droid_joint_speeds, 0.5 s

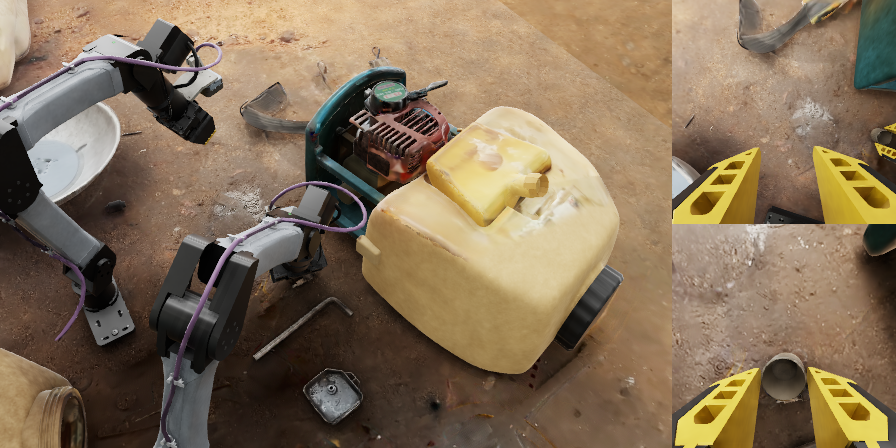R joints 34 119 80 -33 -17 -41, 340 81 28, 7 41 -91, 98 -20 -2, 42. L joints 26 79 73 -59 2 6, 288 345 198, 38 14 -91, 34 -94 -1, 47. Camera 97 -489 986, 31 51 -80, 86 -52 0

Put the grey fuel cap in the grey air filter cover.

[-0.15, -0.50, -0.33, -0.11, 0.07, 0.19, 0.73, 0.00, 0.00, 0.00, 0.00, 0.00, 0.00, 0.50]
